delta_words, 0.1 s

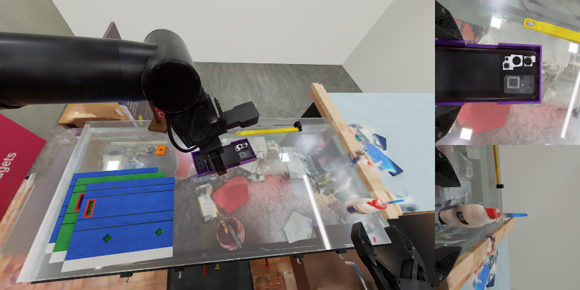R 442 432 26, 10 18 98, 99 0 -10, 80. L 36 471 221, 25 97 8, 32 0 -95, 84. Camera 656, 6 86 50, 100 -7 0

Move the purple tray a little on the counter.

R right 1 down 5 away 22 tipaway 0 close 1 L down 9 tipaway 0 close 11
